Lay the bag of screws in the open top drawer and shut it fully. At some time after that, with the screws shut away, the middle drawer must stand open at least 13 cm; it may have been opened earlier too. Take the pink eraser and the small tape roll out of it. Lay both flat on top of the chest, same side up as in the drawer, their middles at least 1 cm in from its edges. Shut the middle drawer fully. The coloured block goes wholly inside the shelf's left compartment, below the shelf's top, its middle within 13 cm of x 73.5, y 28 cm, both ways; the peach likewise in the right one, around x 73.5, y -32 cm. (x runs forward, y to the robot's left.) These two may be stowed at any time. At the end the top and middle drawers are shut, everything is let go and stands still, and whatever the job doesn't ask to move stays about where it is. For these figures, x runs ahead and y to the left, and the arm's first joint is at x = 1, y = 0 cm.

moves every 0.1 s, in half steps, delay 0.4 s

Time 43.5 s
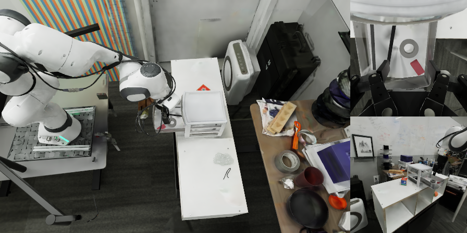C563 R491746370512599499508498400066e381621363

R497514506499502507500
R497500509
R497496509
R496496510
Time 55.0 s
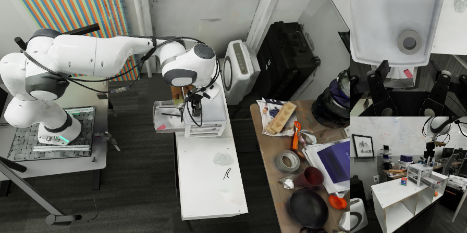C563 R515723369493600495517497402068e402633359

R428612498496454518490
R449618490495456514500
R464610485497460511500
R473600482499464510500
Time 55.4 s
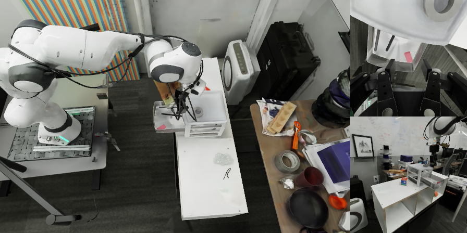C563 R497729371483598489540497408042e395628361

R477580478500474506500
R478564474501482501500
R479548472503488497500
R478538474503492494500
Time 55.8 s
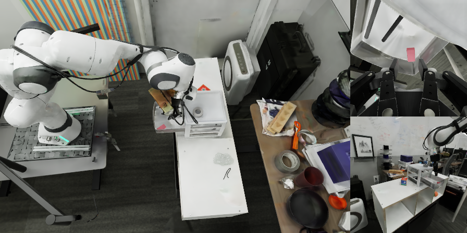C563 R488745369475595482557499418036e397629361

R485524481503494494500
R490512488503494494500
R496502493503494494500
R500498494503494494500
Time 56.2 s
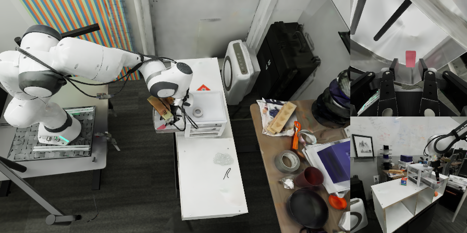C563 R484755366473594480562501422036e400631360

R500498494503494494500
R500498494503494494500
R497498494503496494500
R496496496
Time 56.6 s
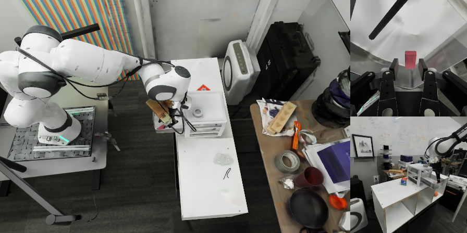C563 R482757365473594480563501422036e400631359

R496498496
hold
hold
hold
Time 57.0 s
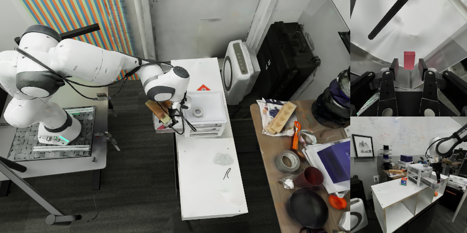C563 R483757364475595480564501424036e399630359

R503502503
R503502503
R503512503
R504520504
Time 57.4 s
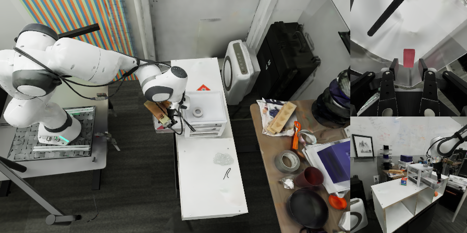C563 R482757364476595480565500424036e397629359

R504530504
R506538503
R506534503
R507526501
R507516501
R507510501
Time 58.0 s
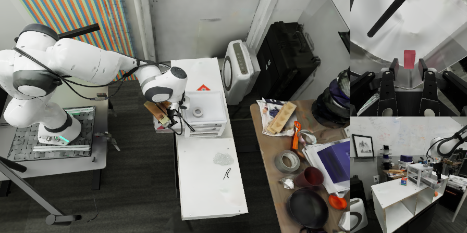C563 R482758364477595480565500424036e398630359

R510508501
R508508500
R509508503497502500464
R509506503497502500464
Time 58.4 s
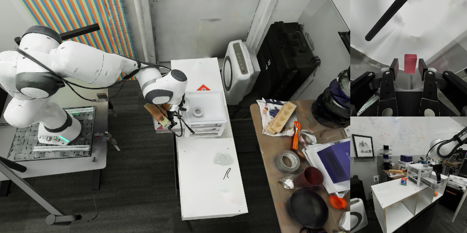C563 R482761364476595481565501424036e399631359

R509504503497502500468
R506502503497502500477
R503500503499502501480
R499500501499502501480
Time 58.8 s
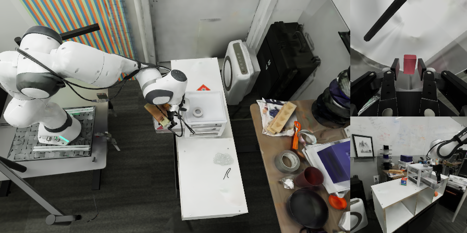C563 R482761364476595481565501424028e400631359

R496500502500502503480
R496500502
R496500502
R496500502
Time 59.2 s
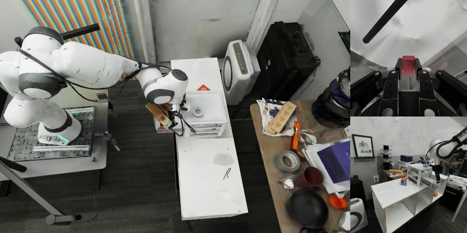C563 R483762364477595480565500424021e400631359

R496500502
R496488504
R497474506
R502456513
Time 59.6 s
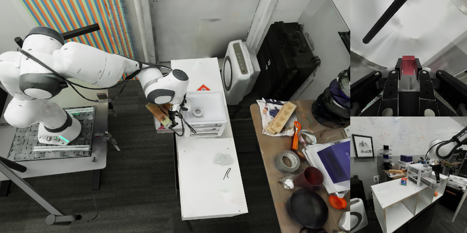C563 R484762364476595480565500424021e401632359

R509438517
R515420522
R519406526
R516412524
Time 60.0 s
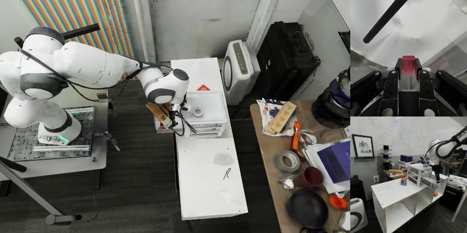C563 R483761364476595479565500424021e401632359

R512422522
R503446514
R497466509
R493478504
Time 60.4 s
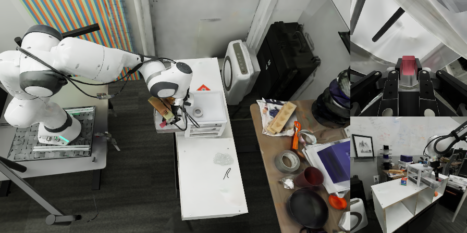C563 R486753367475594479564499423021e400631360

R492482503
R492482503
R492482503
R494482500
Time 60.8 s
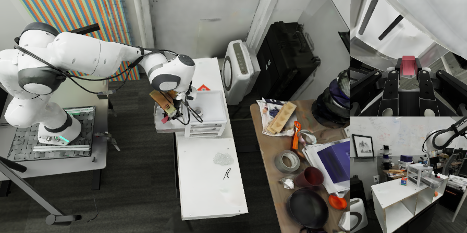C563 R488747369476595478564499423021e399630362

R496484499
R496490496
R496498496
R496504496
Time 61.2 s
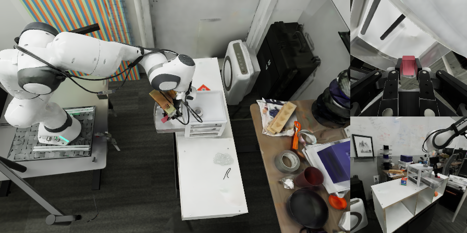C563 R488747369475595479564500423021e399630362

R496506499
R497506500
R499504501
hold
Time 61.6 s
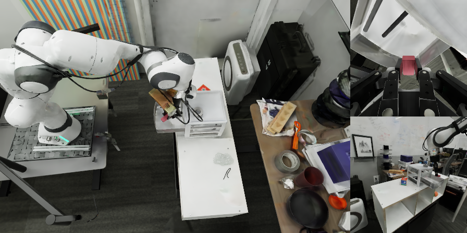C563 R488744369476595480564500423021e397629362

hold
hold
hold
R504482504501500496490
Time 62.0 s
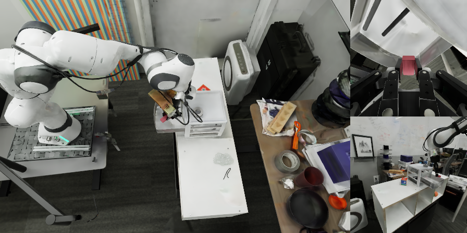C563 R487745369475595480564501424021e397629362

R507462510
R510424518504500493490
R512390525505500491490
R528376532505500491490
R541374536507500493490
R578412546506498497490
R609450554
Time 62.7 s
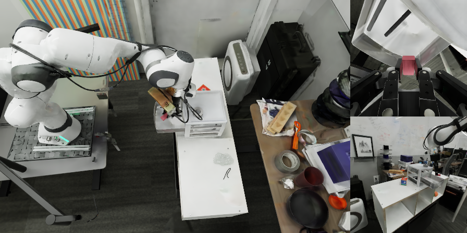C563 R488740371477596481564500423021e395628362

R639492563
R662522568
R660540555497504506490
R651548544494506506490
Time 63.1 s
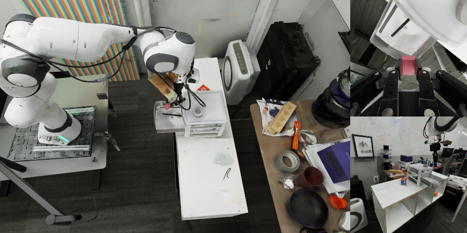C563 R494722376483597484565498424021e392626364

R618554529493508504490
R590554519493508504490
R561556508492508503490
R540554499490508502490
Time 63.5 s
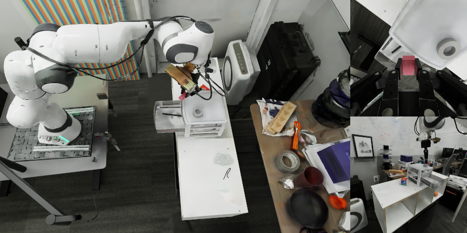C563 R512721386484598487567501426021e407636366

R525538496492506500490
R517524494490506499490
R515512493490506499490
R514508494489506497490
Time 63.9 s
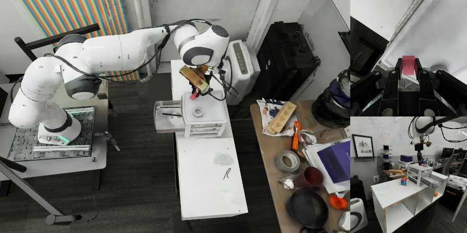C563 R523728390482598488567503425021e419650369

R514510494490506499521
R511512494490506499521
R510512495492504500521
R506510497493502502513
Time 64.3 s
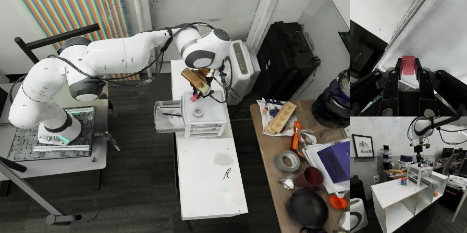C563 R524731390481598489566504425021e421652369

R504504498
hold
hold
R500496497
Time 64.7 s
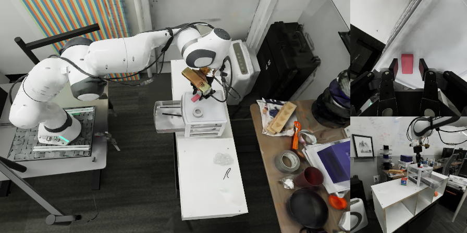C563 R525732389482597486565501424040e422654370

hold
hold
hold
hold
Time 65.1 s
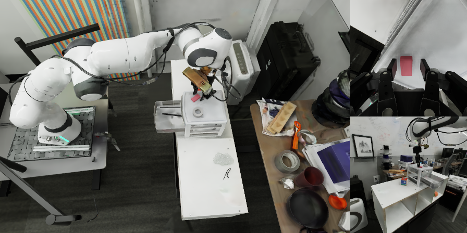C563 R526732389481597484564500423042e423655371

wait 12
R499480499
R497460500
R486442498501504499500
R476428496501506496500
R442440489504516493500
R405460481507524490500
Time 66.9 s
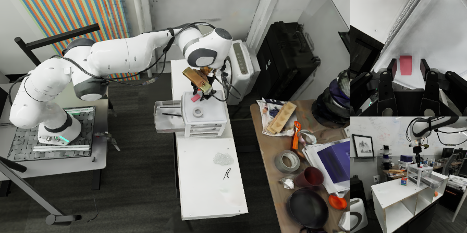C563 R526732389481597484565500424042e423655371

R368482474508536486500
R380494475505532486500
R349506467505536486500
R328534469505542483533
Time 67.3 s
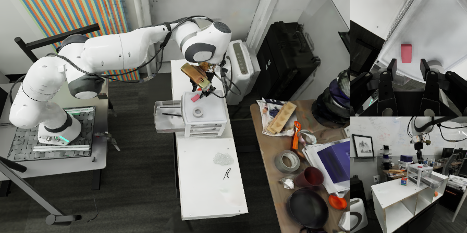C563 R523724388483597485563499423042e418649370

R317546467506548479533
R307562463506552476530
R298584460505554477521
R298600460505556477512
